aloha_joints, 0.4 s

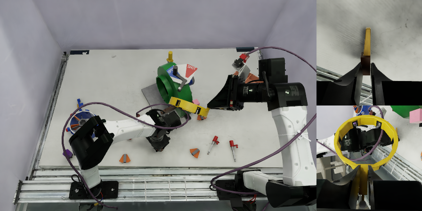R joints 2 69 89 -72 -52 21, 207 -148 345, 34 80 -50, 19 -58 -79, 12. L joints -57 104 68 -53 -10 -93, 174 30 29, 16 8 -98, 59 -81 3, 14. Camera -165 18 971, 51 2 -86, -1 -100 -2
[-1.002, 1.813, 1.188, -0.924, -0.182, -1.624, 0.16, 0.041, 1.208, 1.545, -1.256, -0.902, 0.366, 0.14]

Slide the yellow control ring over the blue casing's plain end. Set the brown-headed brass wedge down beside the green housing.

[-1.001, 1.824, 1.156, -0.927, -0.204, -1.624, 0.29, -0.026, 1.288, 1.614, -1.367, -0.855, 0.424, 0.00]
